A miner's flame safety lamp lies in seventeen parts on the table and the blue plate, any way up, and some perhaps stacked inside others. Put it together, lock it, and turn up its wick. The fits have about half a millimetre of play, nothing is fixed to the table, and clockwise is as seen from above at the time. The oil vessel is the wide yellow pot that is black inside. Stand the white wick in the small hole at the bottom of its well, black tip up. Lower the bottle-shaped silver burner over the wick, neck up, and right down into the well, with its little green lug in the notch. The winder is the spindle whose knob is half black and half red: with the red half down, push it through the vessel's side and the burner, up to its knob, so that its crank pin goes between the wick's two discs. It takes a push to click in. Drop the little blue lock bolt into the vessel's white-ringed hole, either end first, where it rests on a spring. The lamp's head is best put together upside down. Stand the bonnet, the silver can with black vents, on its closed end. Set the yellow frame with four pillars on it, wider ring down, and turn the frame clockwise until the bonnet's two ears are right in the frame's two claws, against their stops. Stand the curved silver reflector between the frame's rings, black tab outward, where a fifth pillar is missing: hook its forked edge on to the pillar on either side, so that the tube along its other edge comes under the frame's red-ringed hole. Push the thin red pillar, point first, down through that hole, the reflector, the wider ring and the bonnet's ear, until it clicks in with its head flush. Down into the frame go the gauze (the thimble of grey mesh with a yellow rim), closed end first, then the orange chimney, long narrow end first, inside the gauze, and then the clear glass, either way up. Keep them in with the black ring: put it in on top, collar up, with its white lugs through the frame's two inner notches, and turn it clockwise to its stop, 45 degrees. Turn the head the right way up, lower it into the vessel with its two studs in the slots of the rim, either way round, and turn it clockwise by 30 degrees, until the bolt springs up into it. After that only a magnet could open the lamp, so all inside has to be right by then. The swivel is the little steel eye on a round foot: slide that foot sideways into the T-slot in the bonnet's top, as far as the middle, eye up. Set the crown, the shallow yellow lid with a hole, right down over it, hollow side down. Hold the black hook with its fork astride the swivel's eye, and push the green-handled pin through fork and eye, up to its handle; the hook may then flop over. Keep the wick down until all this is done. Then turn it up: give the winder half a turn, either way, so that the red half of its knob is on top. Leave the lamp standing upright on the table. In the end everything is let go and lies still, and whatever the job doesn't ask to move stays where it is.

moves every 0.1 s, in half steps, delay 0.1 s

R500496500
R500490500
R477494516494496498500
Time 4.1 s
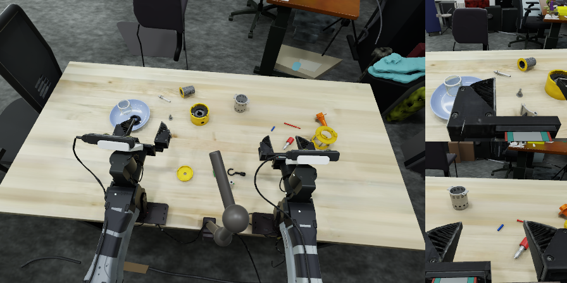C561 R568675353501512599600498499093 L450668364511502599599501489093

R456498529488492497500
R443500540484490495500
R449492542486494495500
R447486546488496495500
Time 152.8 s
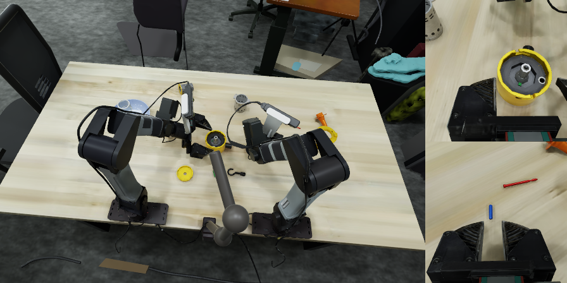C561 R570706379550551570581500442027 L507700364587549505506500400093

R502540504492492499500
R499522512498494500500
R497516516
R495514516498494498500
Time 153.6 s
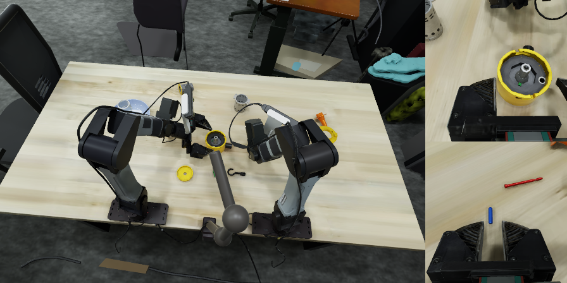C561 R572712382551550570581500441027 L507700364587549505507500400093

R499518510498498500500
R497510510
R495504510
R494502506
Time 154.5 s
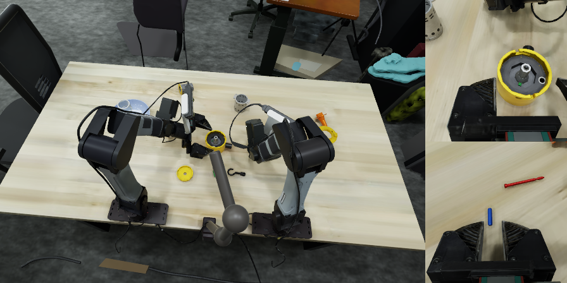C561 R573714383551550570581500441027 L507700364587549505507500400093

R496502502
R496502500
hold
hold
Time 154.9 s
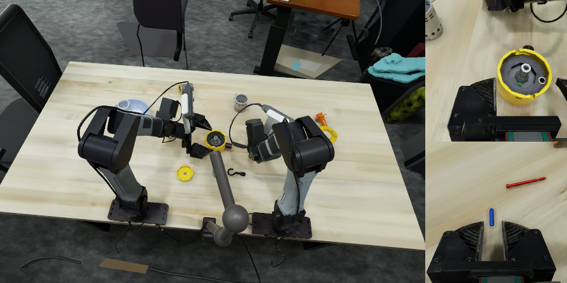C561 R572714384551550570581500442027 L507700364587549505507500400093

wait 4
R498502500500498500495
R498502500500498500495
R500504498498500500490
R502502496498500498490
R502502498500500500491
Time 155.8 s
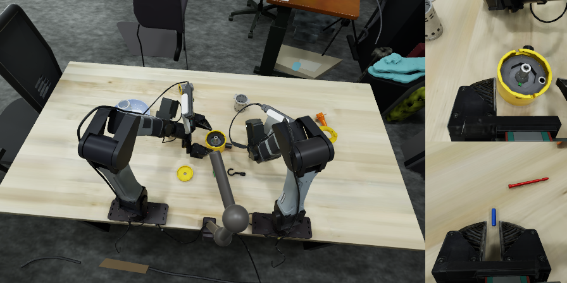C561 R572714384550550571582500442016 L507700364587549505507500400093

R502502498498500500493
R502502496498500500495
R502502498500502500495
R502502498500500500495
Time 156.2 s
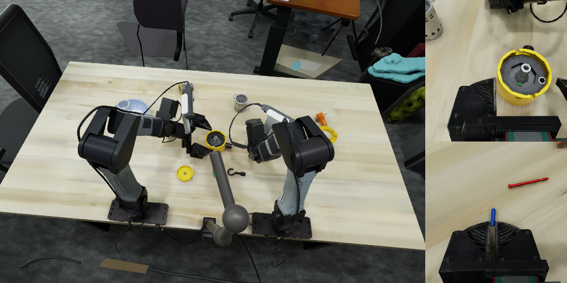C561 R572714384550550571582500443006 L507700364587549505507500400093

R502502498500500500495
R502502496498500500505
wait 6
R496486500504500500500 L499514488496500502500
R492470505510502499500 L498528474492500507500
R481442491510500499500 L501490464494484502500
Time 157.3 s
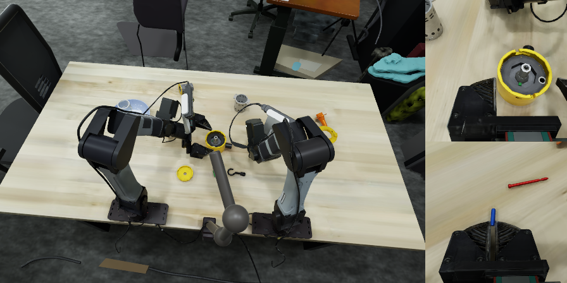C561 R572714384550551570582499443006 L507700364587549506507500400093

R474416478510500501500 L506452451496470500500
R452410475507498512500 L508434447498458496500
R436418479503498520500 L511436455497452492500
R427430491496500528500 L501482462488446495500
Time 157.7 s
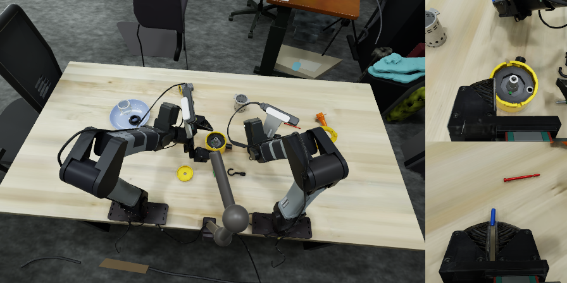C561 R569708376548558566583493445006 L510691358587547518517505402093

R417428510495502538500 L494514468484444497500
R415442518493502541500 L486524479488444499500
R413458516489502541500 L483524487490446499500
R410464509483500541500 L481518493496448498500
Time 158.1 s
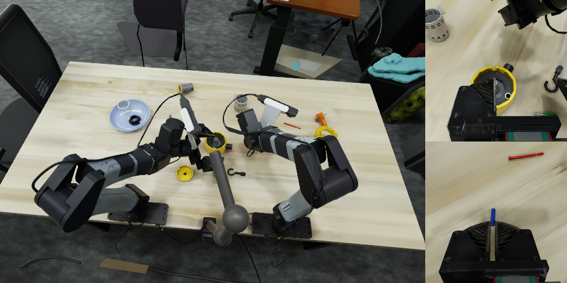C561 R561704371541574554584493446006 L513688350583545534537502407093

R406462509479500542500 L482516495498450498500
R409462511477502542500 L480514495500450498500
R415464512475504544500 L478512498502450498500
R413466511475502544500 L474522502502450500500
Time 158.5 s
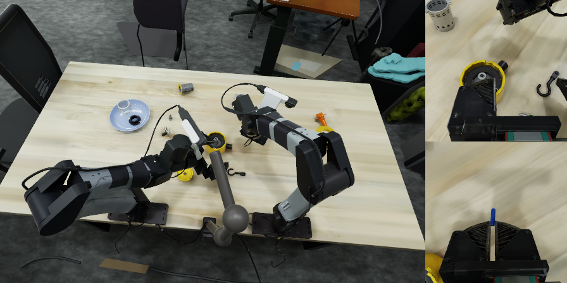C561 R551699368527589536584496446006 L515689345577544547551501414093

R408466509475502544500 L470532502500450504500
R410466507473502542500 L476516504502448500500
R410466505471500542500 L486494505506448496500
R410466503471498542500 L484486505509448491500
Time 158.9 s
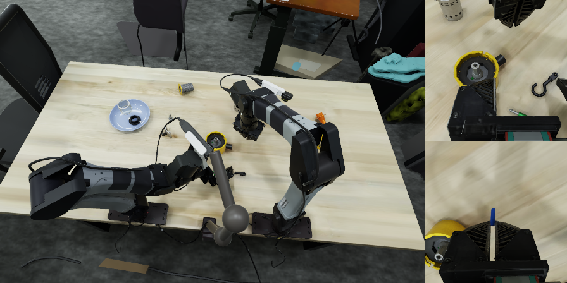C561 R539695365509598516584501445006 L516692341568545559564503423093

R410466501471496542500 L486480507511448489500
R410468499471496542500 L484494503511446487500
R412468499469496542500 L486506499511446485500
R412468499469496542500 L486524499509444481500
